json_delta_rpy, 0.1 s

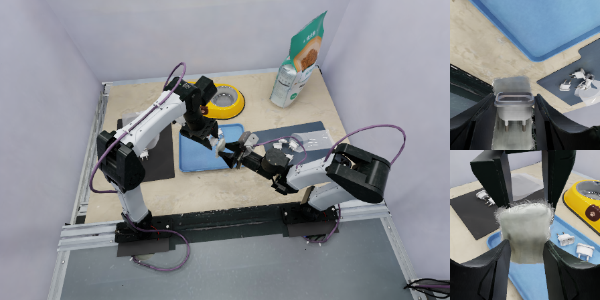R 214 -5 173, 59 80 10, 81 -59 0, 34. L 246 30 180, 2 -12 -99, 81 -58 9, 38. Camera -190 12 889, 49 -3 -87, -10 -99 -2

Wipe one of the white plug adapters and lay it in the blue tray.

{"right": {"position": {"x": -0.4, "y": 0.0, "z": -0.4}, "grip": 0.00}, "left": {"position": {"x": 0.4, "y": -0.4, "z": -8.9}, "rotation": {"roll": 0.9, "pitch": 0.9, "yaw": 0.0}, "grip": 0.00}}
